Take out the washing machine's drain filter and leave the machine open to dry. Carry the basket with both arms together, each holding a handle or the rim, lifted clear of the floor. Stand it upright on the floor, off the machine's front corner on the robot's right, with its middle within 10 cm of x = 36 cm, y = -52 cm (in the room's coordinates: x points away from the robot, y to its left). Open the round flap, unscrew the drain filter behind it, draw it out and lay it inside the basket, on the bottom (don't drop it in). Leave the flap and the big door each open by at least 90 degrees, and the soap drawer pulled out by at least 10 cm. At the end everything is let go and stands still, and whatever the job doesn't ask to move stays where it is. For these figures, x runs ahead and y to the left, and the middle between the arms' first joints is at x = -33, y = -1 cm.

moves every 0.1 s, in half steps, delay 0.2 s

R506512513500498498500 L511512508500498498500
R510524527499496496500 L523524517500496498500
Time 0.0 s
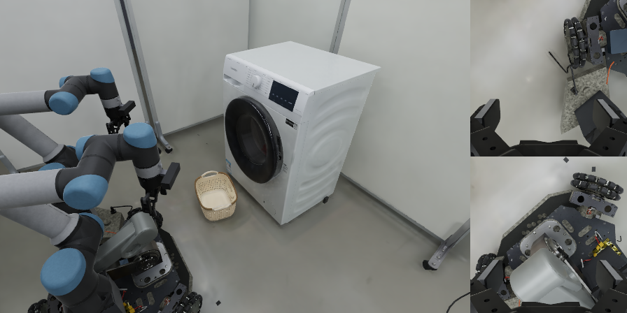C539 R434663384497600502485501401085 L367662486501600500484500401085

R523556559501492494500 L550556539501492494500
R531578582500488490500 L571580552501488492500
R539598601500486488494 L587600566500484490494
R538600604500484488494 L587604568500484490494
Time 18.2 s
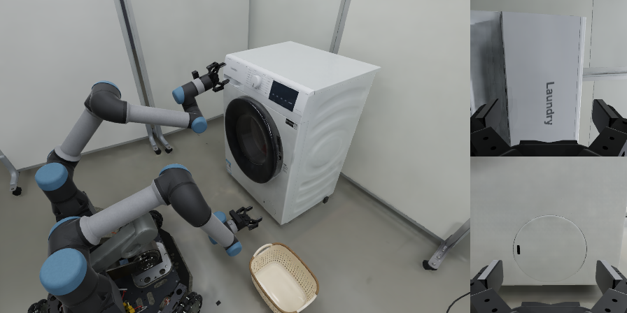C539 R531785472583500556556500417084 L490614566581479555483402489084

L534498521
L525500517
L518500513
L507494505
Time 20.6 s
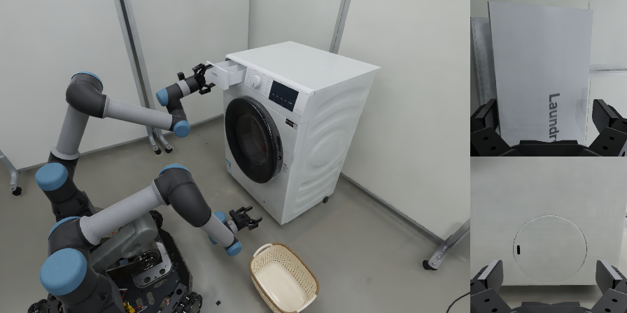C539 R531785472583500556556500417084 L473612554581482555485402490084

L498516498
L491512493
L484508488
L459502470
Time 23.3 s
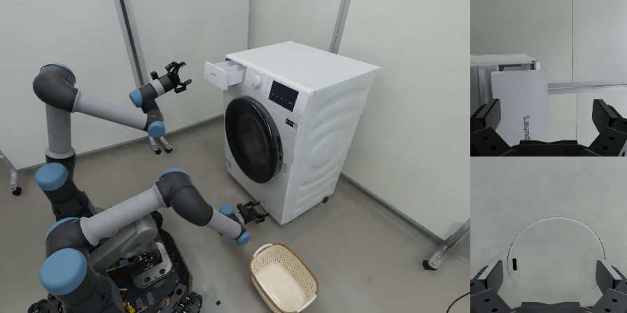C539 R544787483586500550550500414084 L439608553576479562484402487084

R510514515 L387466545500486502500
R501512508 L385466545500488500500
R501512506 L385466545500488500500
R498512502 L386466547500486500500
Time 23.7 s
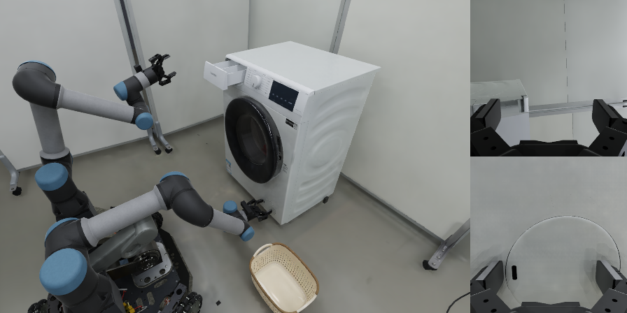C539 R548787487587500548548500413084 L418601562570479568485402485084

R496512501 L385466545500486500500
R496512499 L387468545500486500500
R496512499 L385468545498488500500
R496508501 L397472542498488500500
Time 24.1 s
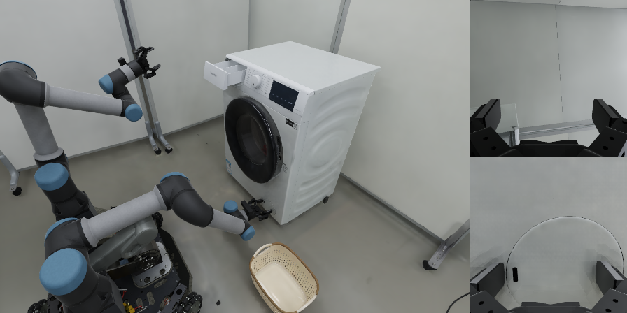C539 R549787488587500549549500413084 L400595569565479573486402484084

R498504500 L406474536500490500500
L435482526500492500500
L456488519
L481496509
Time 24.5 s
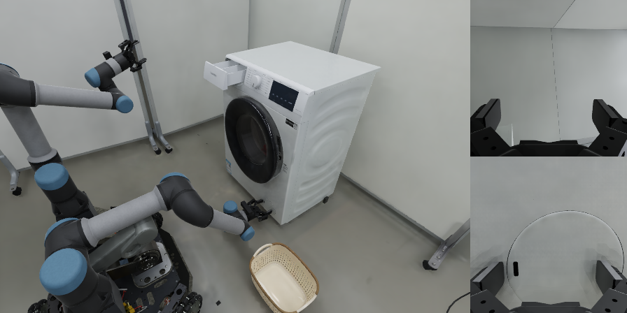C539 R548789487587500548548500413084 L381589576559479578487402483084

L491498505
hold
hold
R502502498
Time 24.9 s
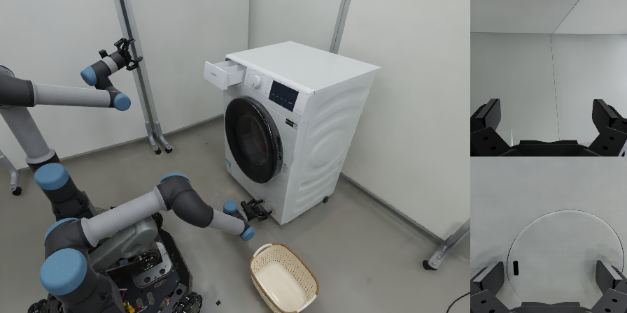C539 R548789487587500548548500413084 L375588578558479579488402483084

R503502493
R507500491
R508500489
R508498489
R506498489
R502498488
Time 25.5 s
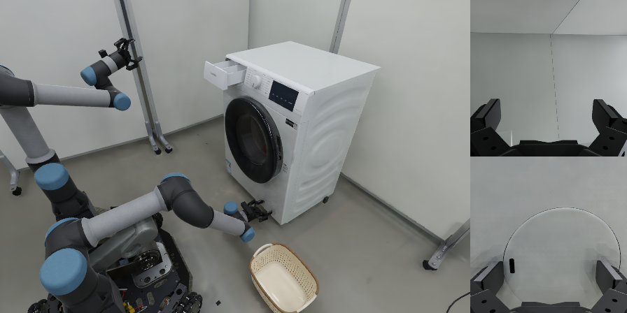C539 R549789487587500549549500413084 L375588579558479579488402483084

R500496488
R498494484
R496492484
R491490479
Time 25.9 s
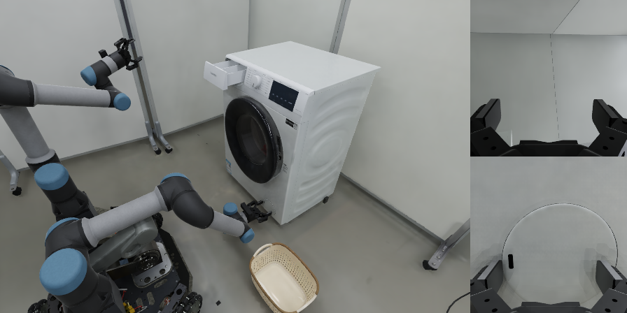C539 R548790486587501549549500413084 L375588579558479579488402483084

R491490477
R488488473
R488488473
R485488470
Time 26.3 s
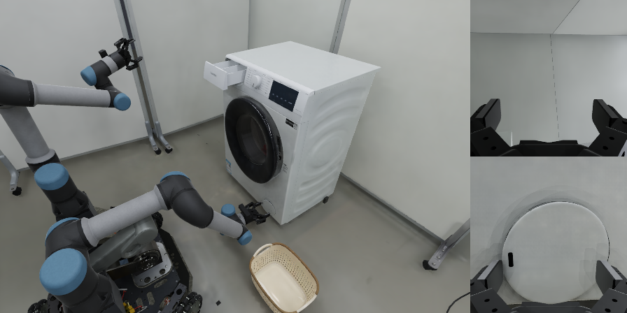C539 R545790483587501549549500413084 L375588579558479579488402483084

R487488470
R489488481
R491488495
R501486506
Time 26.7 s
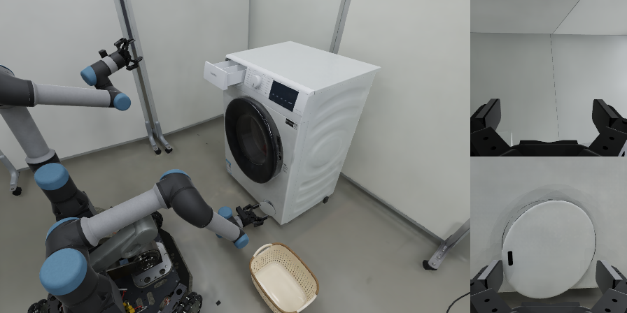C539 R541791479587501549549500413084 L375588579558479579488402483084

R508486511
R516486510
R517490506502504500500
R510494488502510500500
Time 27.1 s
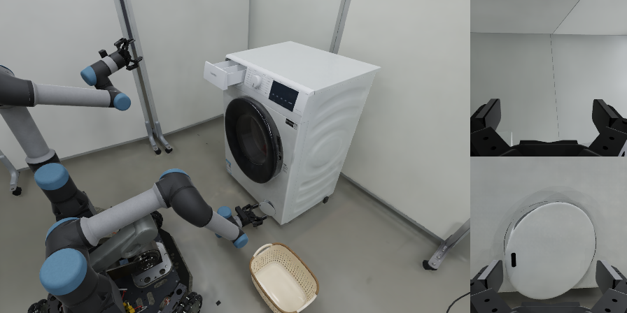C539 R540790479587501549549500413084 L375588579558479579488402483084

R504496475500514500500
R493498465500516500500
R490494461500516500500
R487490453502516498500
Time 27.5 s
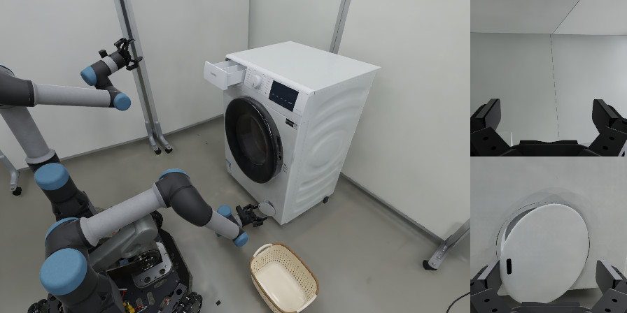C539 R542790478589500545545500411084 L375588579558479579488402483084

R486488449502516498500
R489486443502518498500
R493486438500520500500
R500486435500522500500
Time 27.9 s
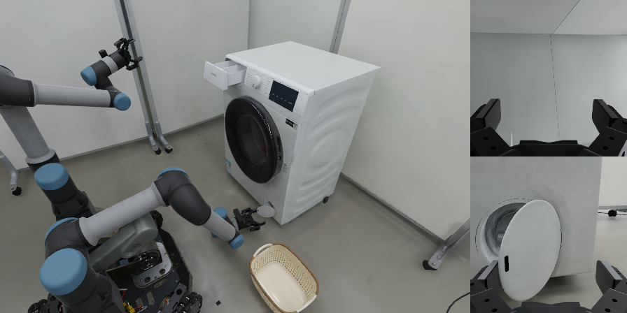C539 R538791468594501534534500406084 L375588579558479579488402483084

R507486436502522498500
R515486437502522498500
R517486437502522498500
R522488444500520500500
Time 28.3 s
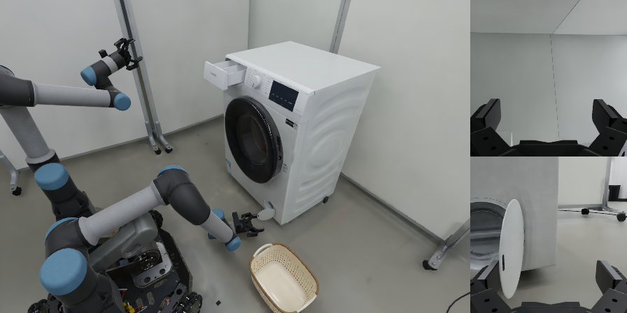C539 R537791458597501523523500403084 L375588579558479579488402483084

R523488450502518498500
R525488464502512498500
R524488470502508498500
R521492479
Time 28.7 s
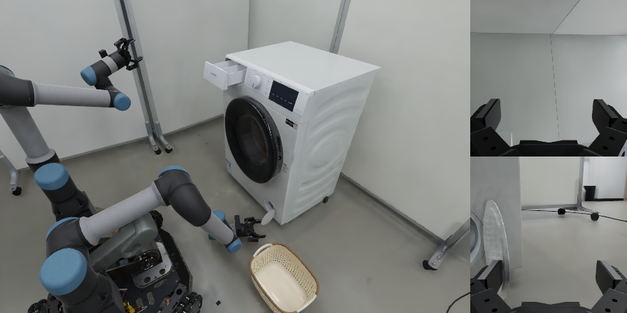C539 R541790447600500510510500400084 L375588579558479579488402483084

R516494483
R511494492
R506494497
R504494499
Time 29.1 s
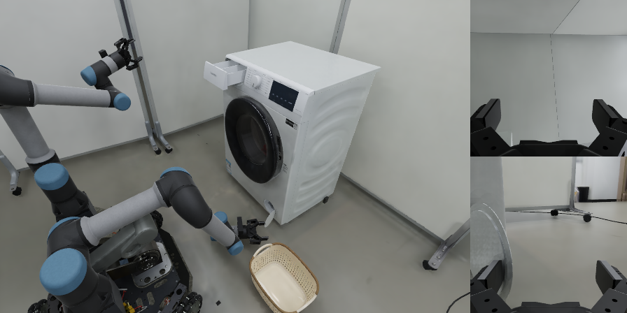C539 R543790444600500508508500400084 L375588579558479579488402483084

R504494497
R504494497
R502496500
R502496500
R502496500
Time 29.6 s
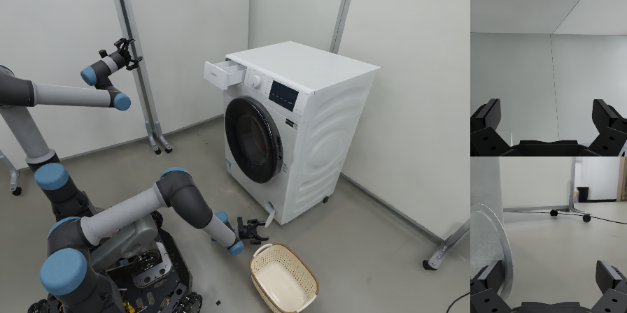C539 R544789443600500507507500400084 L375588579558479579488402483084

R500496500
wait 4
R494498501
R486500500
R469498507500494500500
R454498517500488500500
R447496540500474500485
R448496556500464500485
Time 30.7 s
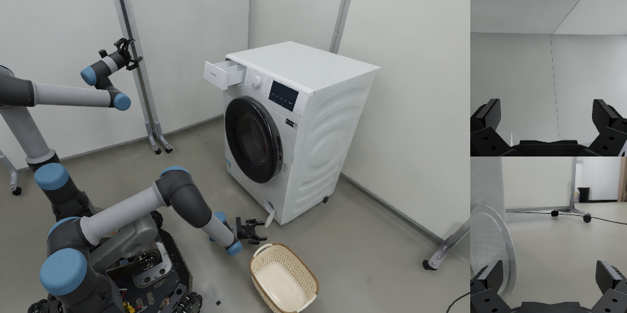C539 R540789444600500509509500400084 L375588579558479579488402483084

R457494575507452503471
R464494582513450506484
R482496584533454515476
R496498580546462523490
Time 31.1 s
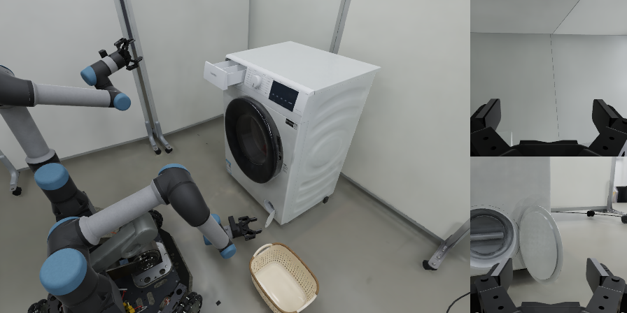C539 R532788455595500533533502405061 L375588579558479579488402483084

R518500568566476539482
R530506562576484547491
R540510549585492554488
R539512545585494554500
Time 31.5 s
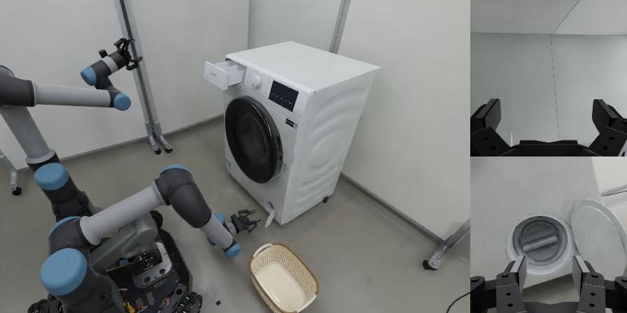C539 R531787468585500552550531419043 L375588579558479579488402483084

R540512536585496556493
R540514535584498558500
R537516529577498553494
R532516526568500548500
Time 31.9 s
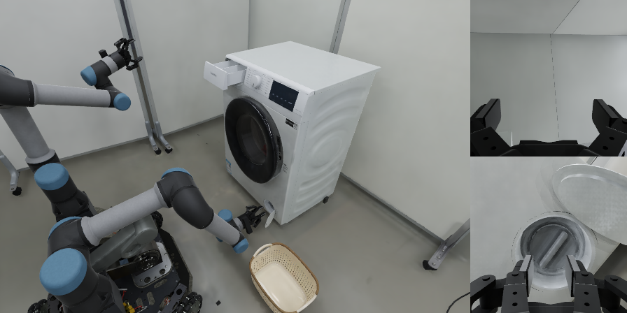C539 R540786477583499556529586458029 L375588579558479579488402483084

R521514517547500533500
R512514512532500524500
R501514504512498510500
R496514503503498506500
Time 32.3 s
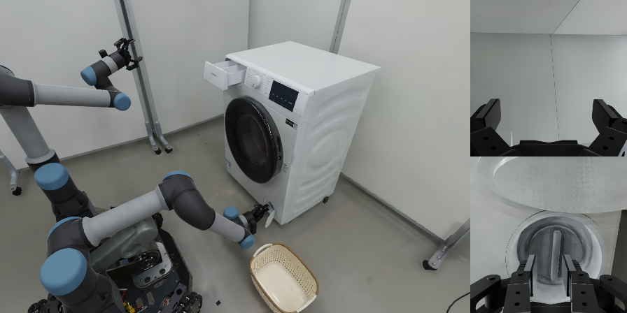C539 R547787481583499556503600496025 L375588579558479579488402483084

R494514499
R498510498
R498508498
R498508498
